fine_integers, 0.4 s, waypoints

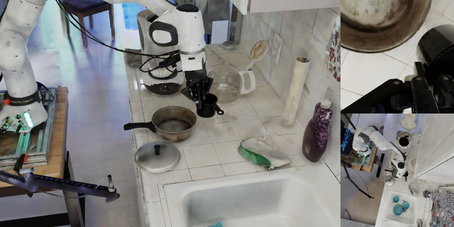R 645 -291 134, 13 -10 -99, 87 49 6, 4. Camera 351 -1324 870, 14 80 -59, 98 -18 0
64489,-29087,13350,15042,25686,-314,397

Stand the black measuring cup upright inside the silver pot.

56633,-26373,14188,15095,25843,-97,0
